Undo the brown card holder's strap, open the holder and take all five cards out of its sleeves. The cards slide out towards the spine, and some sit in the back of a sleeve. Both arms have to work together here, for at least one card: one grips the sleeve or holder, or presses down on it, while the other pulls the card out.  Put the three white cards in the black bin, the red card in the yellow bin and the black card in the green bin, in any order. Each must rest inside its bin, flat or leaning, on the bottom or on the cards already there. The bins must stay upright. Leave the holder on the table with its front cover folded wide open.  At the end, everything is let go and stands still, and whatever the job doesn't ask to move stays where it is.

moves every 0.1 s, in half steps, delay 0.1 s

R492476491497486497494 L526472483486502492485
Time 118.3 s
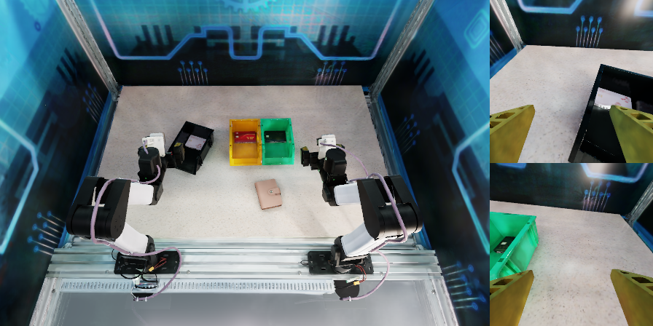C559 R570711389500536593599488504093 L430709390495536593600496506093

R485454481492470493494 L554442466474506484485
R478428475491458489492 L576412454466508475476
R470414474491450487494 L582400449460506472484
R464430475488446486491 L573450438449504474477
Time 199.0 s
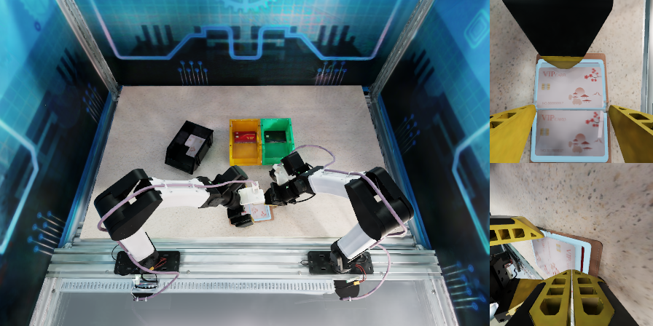C559 R519729340437577494576563514000 L508729336555583508516499401091

R519528479491500487500 L514486510504500493500
R519530479491500487500 L514486510504500493500
R519530479491500487500 L514488510504500493500
R519530479492500485500 L512488510504500495500
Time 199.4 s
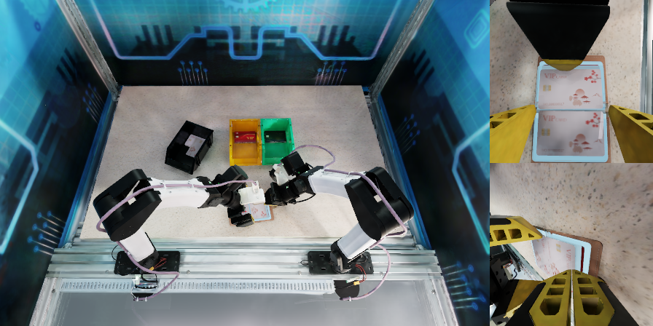C559 R519729340437577494576563514000 L509728336556583509516500401091

R518530480492500485500 L510490507
R519530479491500487500 L507492506
R519528479491500487500 L507492506
R519528479491500487500 L505494504
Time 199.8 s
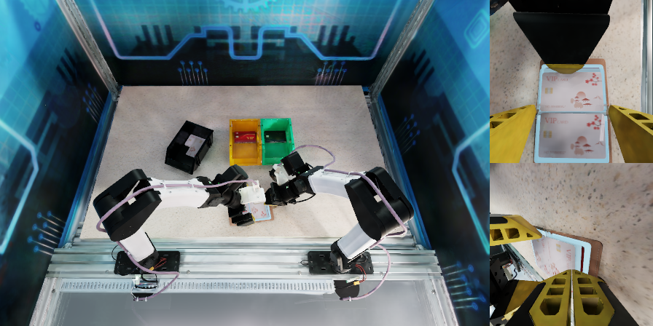C559 R519729340437577494576563514000 L509728336556582509516500401091

R519530479491500487500 L505494504
R519530479491500487500 L503496503
R519530479492500485500
R519530479492500485500
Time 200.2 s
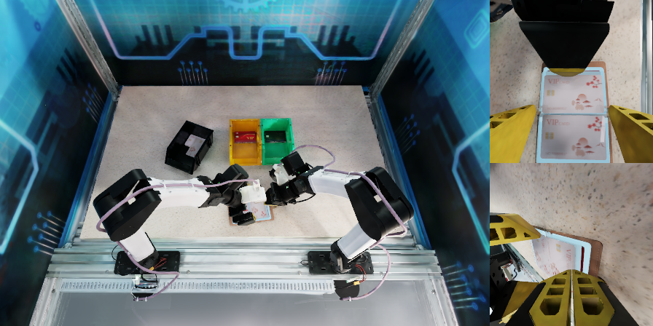C559 R519729340437577494576563514000 L510727337557581510516501401091

R518530480491500487500
R519528479491500487500
R519528479491500487500 L498506499
R519530479491500487500 L498508499
R519530479491500487500 L498508499
R518530480492500485500 L498508499
R519530479492500485500 L497512497497500503500
R519530479491500487500 L495516496496500505500
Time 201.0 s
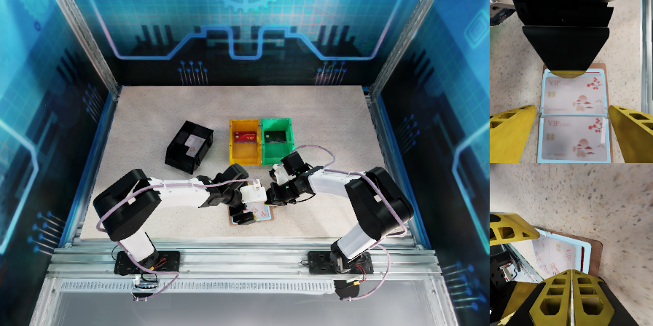C559 R519729340437577494576563514000 L510727337558581510516501401091

R519528479491500487500 L495520496496500505500
R519528479491500487500 L493524496496500507500
R519530479491500487500 L493524496496500507500
R519530479491500487500 L493524496496500507500
R519530479492500485500 L493524496496500507500
R519530479492500485500 L493522496496500507500
R518530480491500487500 L495520496496500505500
R519528479491500487500 L497514497
R519528479491500487500 L497508497
